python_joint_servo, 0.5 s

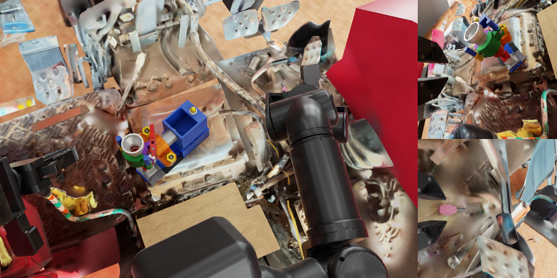R joints 80 -167 23 -87 163 -35 29, 562 -509 47, 70 -14 -71, -20 -98 -1, 30. L joints 0 159 -1 -131 -19 -9 17, 441 151 378, 50 -50 -71, 34 87 -37, 21. Camera 7 4 1167, 41 -16 -90, -38 -93 0
right.servo_j([1.390, -2.910, 0.404, -1.515, 2.849, -0.615, 0.514])
right.gripper.move(0.030)
left.servo_j([0.008, 2.767, -0.016, -2.287, -0.326, -0.164, 0.291])
left.gripper.move(0.021)

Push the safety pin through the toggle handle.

right.servo_j([1.454, -2.906, 0.392, -1.386, 2.848, -0.551, 0.481])
